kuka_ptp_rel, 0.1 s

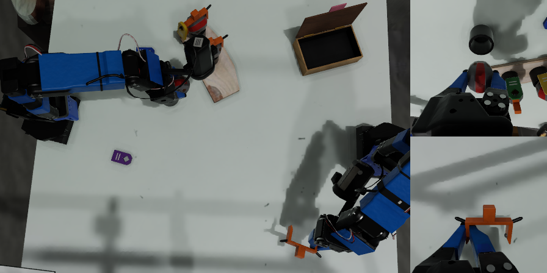R joints -55 -9 43 34 -70, -180 -200 77, -32 19 -93, 25 96 11, 4. L joints -24 0 15 52 95, 79 77 80, 11 -38 -92, 95 32 -2, 35. Camera -118 1 722, 16 2 -99, 12 -99 0

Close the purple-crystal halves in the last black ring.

R: GRIP(0.0)
L: PTP_REL {A1 -1.36, A2 0.49, A3 -1.84, A4 3.54, A5 0.30}
L: GRIP(0.0)
